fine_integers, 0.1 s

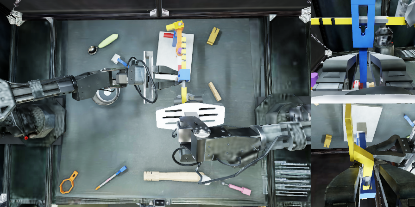R 60 -68 292, 44 3 -90, -4 100 2, 12. L 125 -64 237, -1 -100 1, -100 1 -8, 12. Camera 1 -7 855, 8 2 -100, 0 -100 -2
5954,-6843,29243,-533,26816,349,1225,12474,-6390,23749,11493,-12653,12642,1151

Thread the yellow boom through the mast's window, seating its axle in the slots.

6816,-6772,29215,-530,26736,337,0,12465,-6416,23735,11486,-12653,12659,0
